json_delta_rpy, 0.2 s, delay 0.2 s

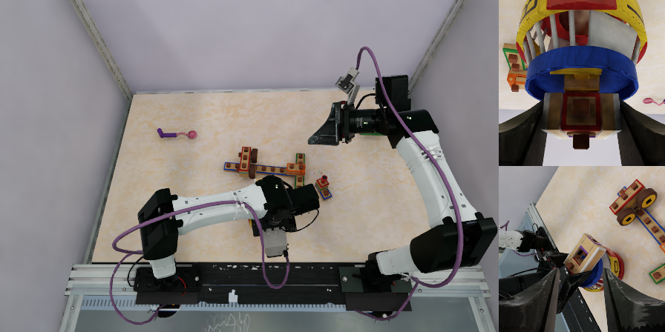R 299 -119 315, 27 89 -37, 61 -45 -65, 44. L 185 1 135, 25 4 -97, -14 99 0, 63. Camera -157 25 959, 50 4 -87, 1 -100 -4

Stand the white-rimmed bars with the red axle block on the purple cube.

{"right": {"grip": 0.47}, "left": {"position": {"x": 2.2, "y": -2.0, "z": 5.1}, "rotation": {"roll": -0.9, "pitch": -0.8, "yaw": -0.2}, "grip": 0.99}}
